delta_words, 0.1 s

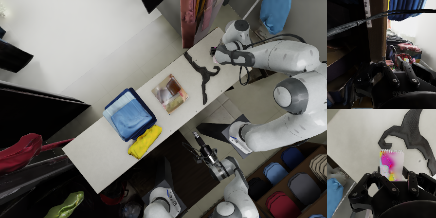R 364 1062 446, -1 100 0, -100 -1 -3, 65. L 215 1121 -85, -53 0 85, 0 -100 0, 38. Camera 1129, 0 100 7, 100 0 0

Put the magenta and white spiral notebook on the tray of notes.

R left 49 up 4 near 39 tipaway 1 ccw 4 close 40 L right 0 tipaway 0 open 1
